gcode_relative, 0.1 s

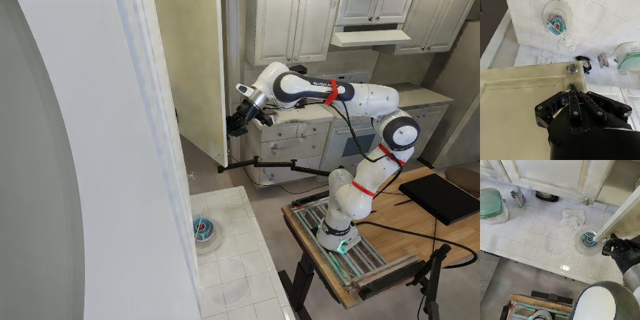R 474 -231 575, 73 17 -66, -21 98 1, 0. Camera 693 495 1043, -29 -74 -60, -93 36 0

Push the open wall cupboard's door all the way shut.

G91 G1 X19.8 Y5.7 Z-0.3 A-0.2 B-0.1 C-1.5 S0.0
